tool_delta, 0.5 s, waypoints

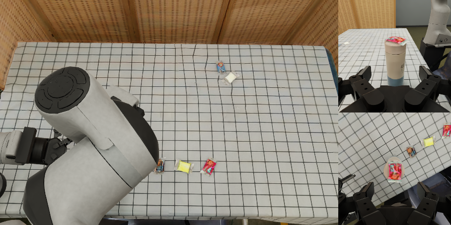R -128 578 128, 0 100 0, 85 0 -53, 75. L -251 696 136, 95 31 -4, -4 0 -100, 85. Camera 863, 0 93 36, 100 0 0

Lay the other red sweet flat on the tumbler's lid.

done
